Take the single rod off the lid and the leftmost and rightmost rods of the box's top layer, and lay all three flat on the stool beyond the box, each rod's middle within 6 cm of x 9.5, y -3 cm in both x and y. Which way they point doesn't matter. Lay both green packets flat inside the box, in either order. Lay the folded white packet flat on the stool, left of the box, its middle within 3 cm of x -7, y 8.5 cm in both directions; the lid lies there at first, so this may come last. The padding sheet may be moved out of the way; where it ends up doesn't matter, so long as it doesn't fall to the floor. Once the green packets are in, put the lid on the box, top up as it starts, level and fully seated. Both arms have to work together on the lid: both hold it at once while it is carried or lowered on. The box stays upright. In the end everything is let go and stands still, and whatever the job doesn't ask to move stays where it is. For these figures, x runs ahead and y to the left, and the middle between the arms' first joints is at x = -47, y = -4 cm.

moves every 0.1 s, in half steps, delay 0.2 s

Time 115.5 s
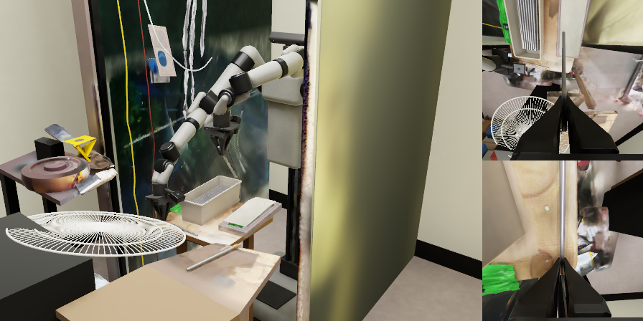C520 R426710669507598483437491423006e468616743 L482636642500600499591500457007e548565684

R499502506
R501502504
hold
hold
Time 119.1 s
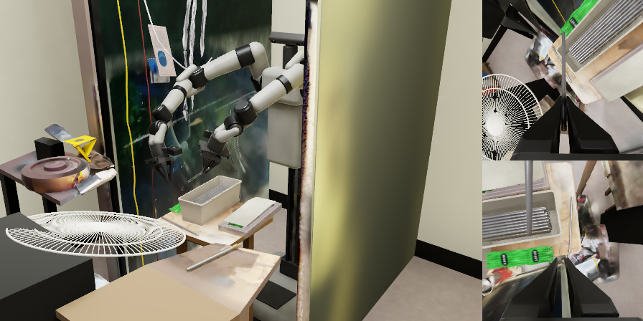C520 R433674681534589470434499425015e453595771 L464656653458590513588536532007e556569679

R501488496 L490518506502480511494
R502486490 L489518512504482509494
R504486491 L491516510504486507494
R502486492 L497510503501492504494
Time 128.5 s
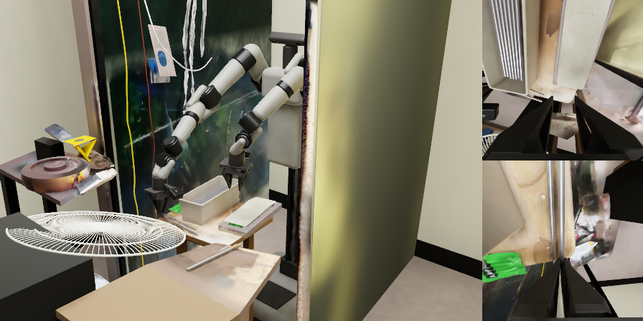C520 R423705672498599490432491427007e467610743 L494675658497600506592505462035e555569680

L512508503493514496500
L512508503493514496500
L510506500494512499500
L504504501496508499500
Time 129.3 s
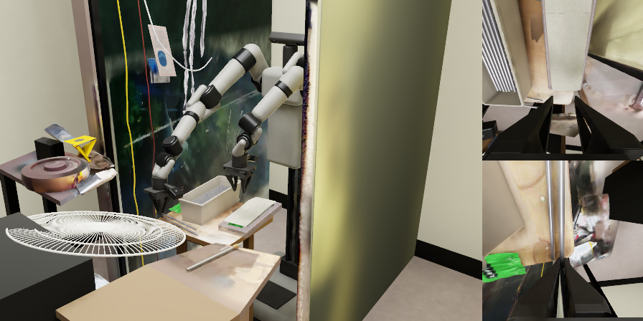C520 R423704671498599489432491427007e467610743 L496677659500600500586500450035e554568681

L507504496
L503502497
hold
hold
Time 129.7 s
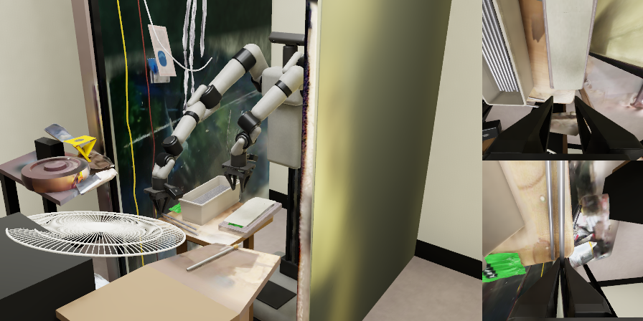C520 R423704671498599489432491427007e467610743 L495676660499600500586501449035e554568681

hold
hold
hold
hold
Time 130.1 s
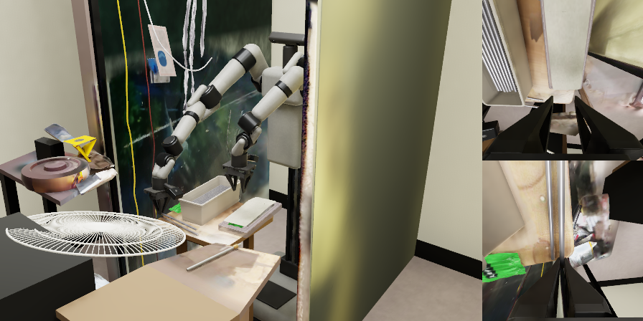C520 R423704671498599489432491427007e468610743 L496676660500600500586500449035e554569681

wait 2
R500514502 L505518524497500495500
R501526502 L507536547496498491500
R506524501 L511528540498500493500
R512526503 L505526540499500494500
R506518501 L507530541496498493500
R503516503 L508534545496498491500e495516495
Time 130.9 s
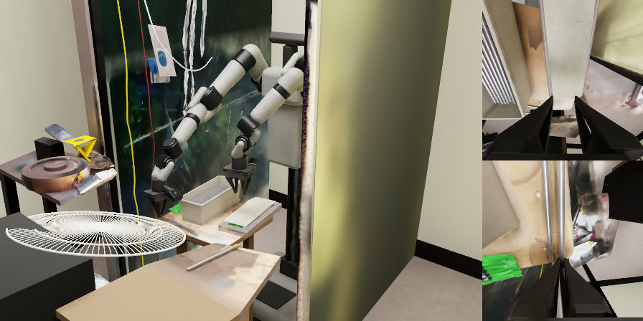C520 R423707671497599489433490427007e468612742 L497682665504600496587495450035e553570681

R505514503 L506528545499500494500e498518491
R507512504 L502516525
R507512504 L508514510499500496500
R505512503 L505514512
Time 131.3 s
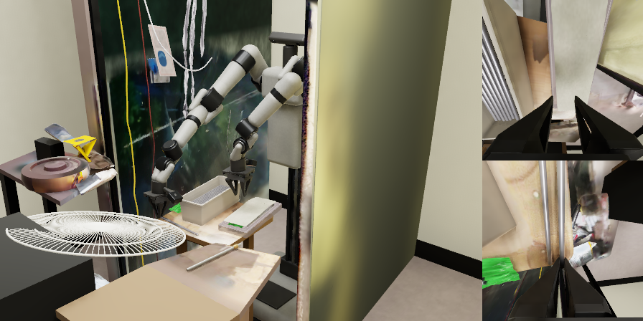C520 R423708671497599489433490427007e469613741 L497687674508600495586491451035e552572680

R505512503 L507516514499500496500
R505512503 L506514518
R505510503 L504512517499500496500
R505508503 L506512516e504512493
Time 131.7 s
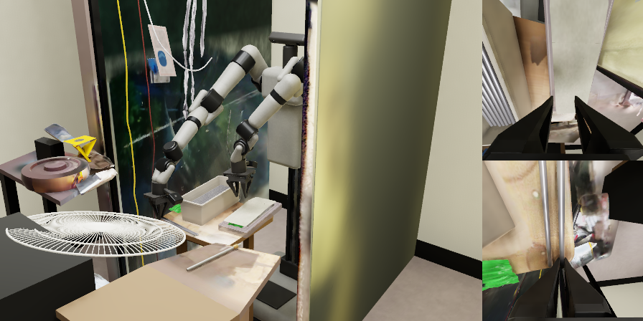C520 R422709671496599488433489427007e469614741 L498689675509599494587489451035e552573680

R506508501 L506512516e504514491
R506510501 L502512517
R508508502 L504506501
R507506504
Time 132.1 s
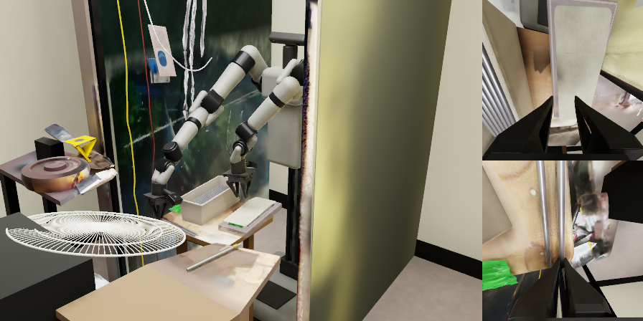C520 R422710671496599488432489427007e469615741 L499692679511599494586487451035e551574679

R504502501
hold
hold
hold
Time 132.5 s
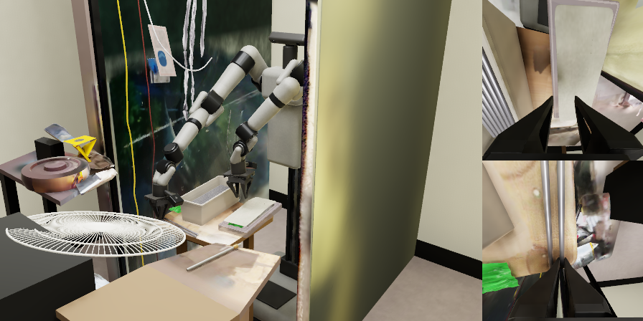C520 R423711671497599488432489427007e469615741 L499692679511599494586487451035e551575679

hold
R500500502500498500514 L500518498
R500500500500498500508 L500536500
R498502501502500500506 L501546502
L497540503
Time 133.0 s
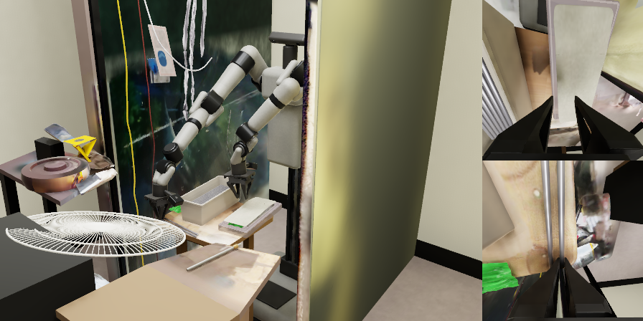C520 R423711671497599489433490426015e469615741 L500695679512599494586486451035e551576679

R505486503 L495530505
R505470503 L498524501
R489450522 L496512499
R469438542497502505500 L496504499
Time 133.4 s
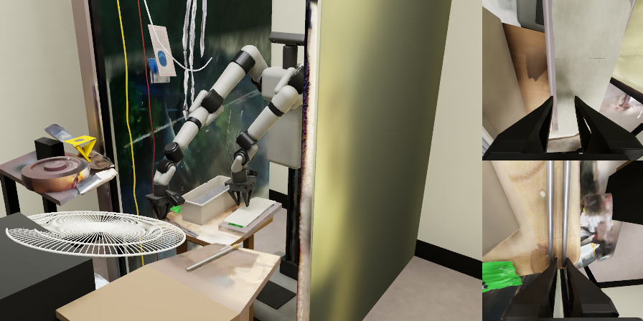C520 R427710671501600490434493425014e468612743 L500701679512599494586486451035e549581678

R458438564498498508500 L496500499e505508495
R459438566498492508500 L496500499e506508493
R473456545499492504500 L493500502
R486468532497482503500
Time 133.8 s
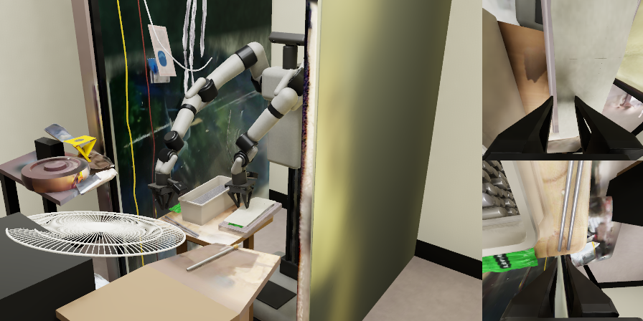C520 R425700682499600490438492422014e462603752 L499702679511599494586487451035e549582678

R503476530497468503500e478478550
R513478530497460503500
R501478537497462505500
R496476540499462506500
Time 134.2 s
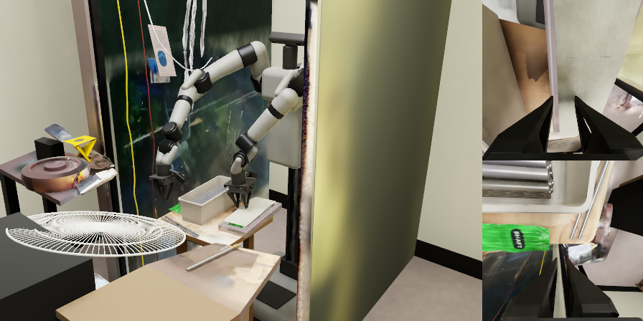C520 R428696688502599489454491412014e457596762 L499702679512599494586487451035e549583677

R502474533497462505500
R505472530497462505500
R507474532495460505500
R503474532495462505500
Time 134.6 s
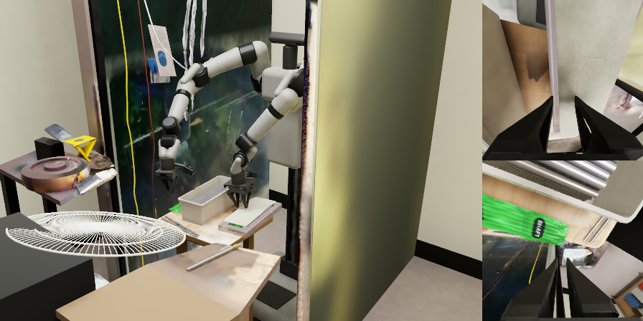C520 R431693696504599490480491402014e455591769 L499702679511599494586487451035e549583677

R504476534497462505500
R507474530497460505500
R509474529495460505500
R508476529495462505500
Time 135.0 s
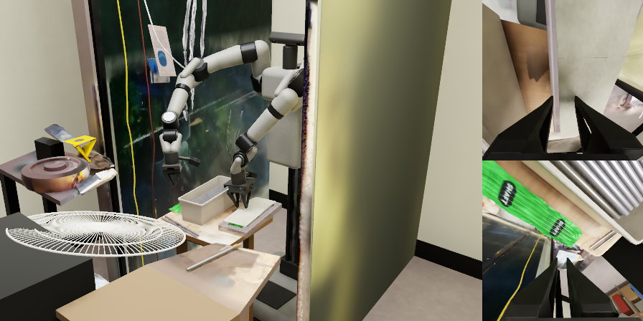C520 R434690704506599490509489401014e455587775 L499702679511599494586487451035e549583677

R507476532495462503500
R509476531495460503500
R507476530495460503500
R509476531497460503500
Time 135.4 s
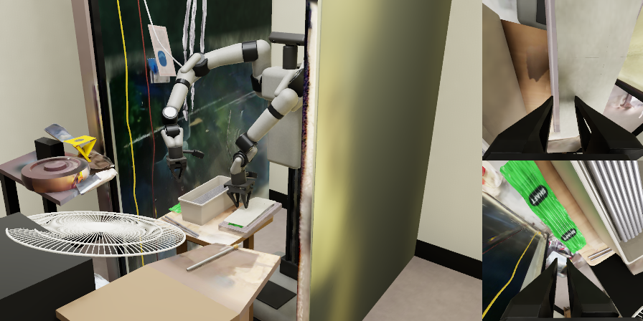C520 R438687711508599489536487408014e455583779 L499702679511599494586487451035e549583677

R509478531497460503500e499488529
R511478529495460503500e499490529
R508478527493464502500
R504486519498478501500
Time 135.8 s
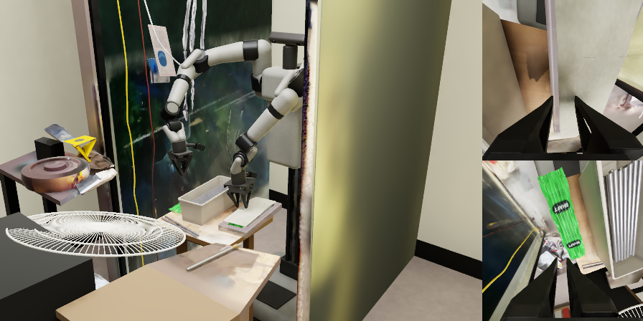C520 R441683718510599490561486422014e456580782 L499702679511599494586487451035e549583677

R501486515498480501500
R502484511495478503500
R503484513495478503500
R500486510497482503500
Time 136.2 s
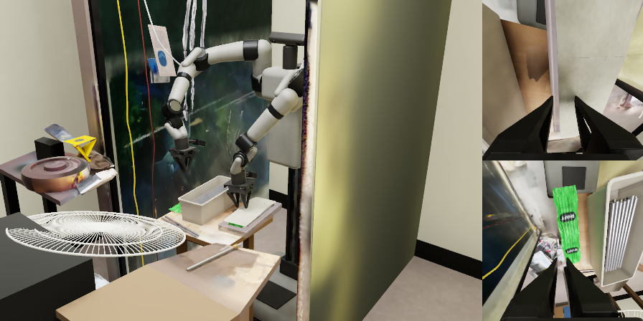C520 R444682723512599491573485433014e456578785 L499702679511599494586487451035e549583677

R500488510498486501500
R500488508498486501500
R500488508498486501500
R498488508497486503500
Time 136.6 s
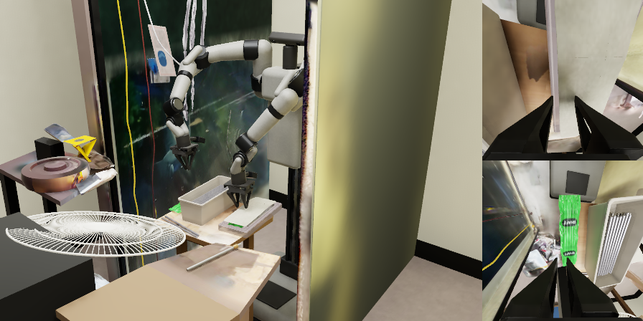C520 R445680726513599492580485442014e457577787 L499702679511599494586487451035e549583677

R497490503497490503500
R494494501
R493494496
R495494497
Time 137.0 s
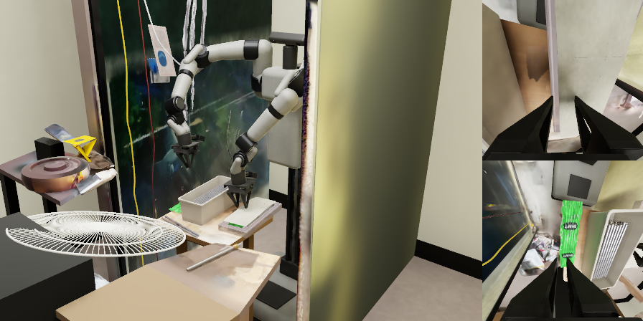C520 R446680727513599492583485447014e457576788 L499702679511599494586487451035e549583677

R495494497
R493494496
R495496495
R497496495
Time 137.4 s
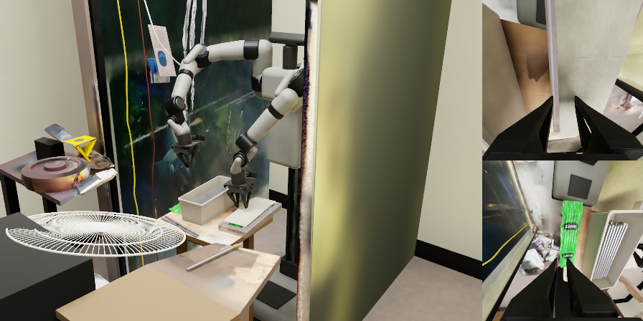C520 R446680728513599492583485447014e457576788 L499702679511599494586487451035e549583677

R497496497
hold
hold
hold
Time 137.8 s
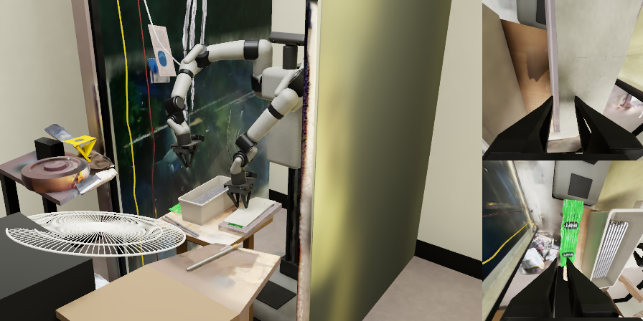C520 R445679727512599492584485447014e457576788 L499702679511599494586487451035e549583677

hold
L500500500499500498465
L500500500499500498465
L500500502500500500479
L502500500500500500492
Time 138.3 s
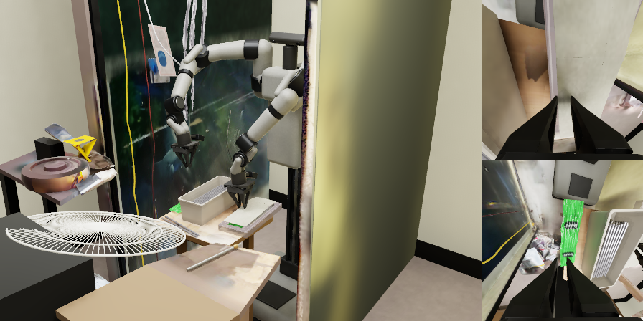C520 R445679727512599492584485447014e457576789 L499702679512599493586486451009e549583677

L502500500500500500492
L500500500500500500492
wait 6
L500488500
L500476500
L500468502
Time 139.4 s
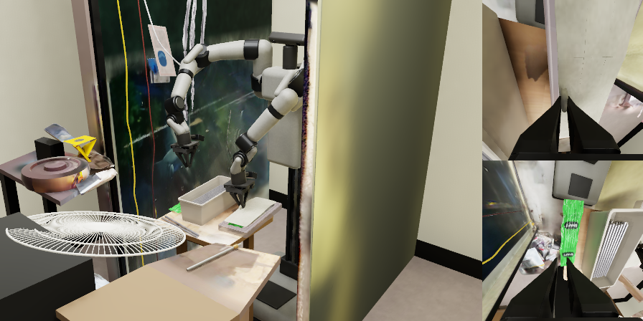C520 R445679727513599492584485447014e457576789 L499702679512599493586486451009e549582677

L501464496
L500476498
L500488502
L501496502
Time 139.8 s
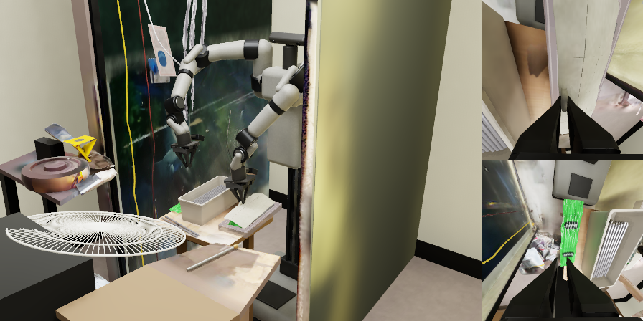C520 R445679727513599492584485447014e457576789 L499696678512599492586486451009e550579678

L501498502
hold
hold
hold
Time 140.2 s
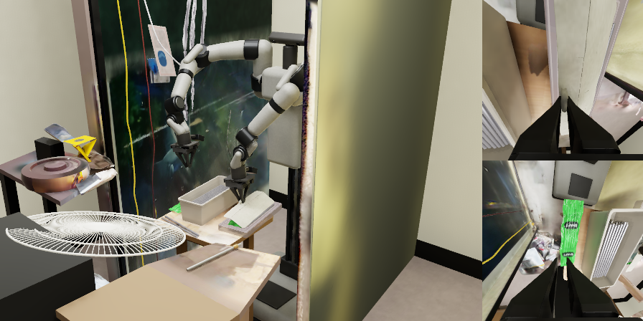C520 R445679727513599492584485447014e457576789 L499696679512599492586486451009e551579678

hold
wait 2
L500472500
L500444500
L497426497
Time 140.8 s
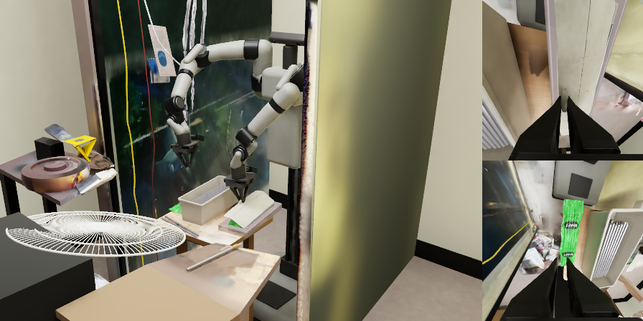C520 R445679727513599492584485447014e457576789 L500695679513599493586486451009e552576678

L497426495
L500434498
L499438498
L500442500
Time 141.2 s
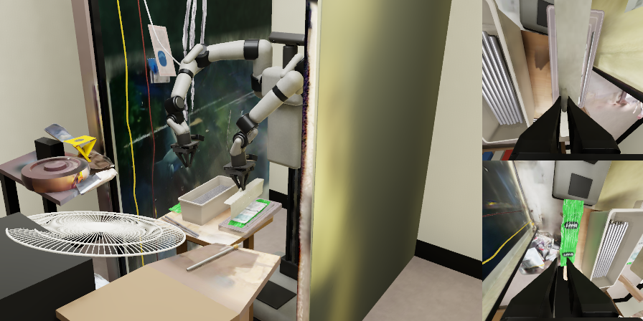C520 R445679727513599492584485447014e457576789 L499681679512599493586486451009e556568680

L500442498
L498442500
L494440501
L474454512501502504492
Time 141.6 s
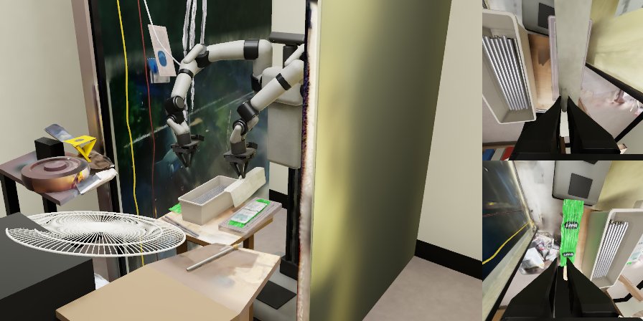C520 R445679727513599492584485447014e457576789 L499669679512599493586486451009e559561683

L455468524502502507492
L443488532504502507492
L436500536504504507492
L456504522503502505492
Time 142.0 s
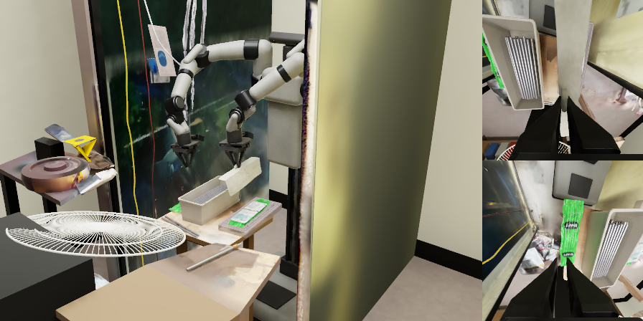C520 R445679727513599492584485447014e457576789 L492661683508600495586490450009e559559684

L466510521503502503492
L462508520503502505492
L458506519503500505492
L471508518
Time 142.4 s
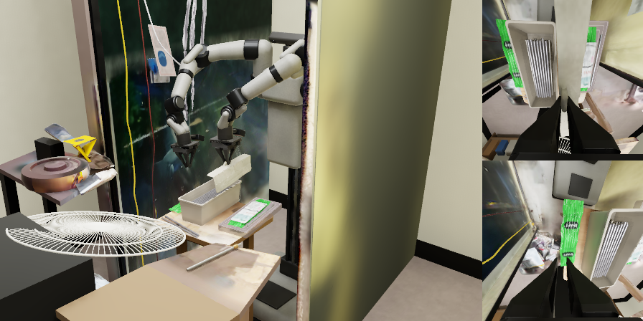C520 R445679727513599492584485447014e457576789 L483661687504600496585494448009e554561685

L479508511503500503492
L479506509
L479506511
L483506512501500502492
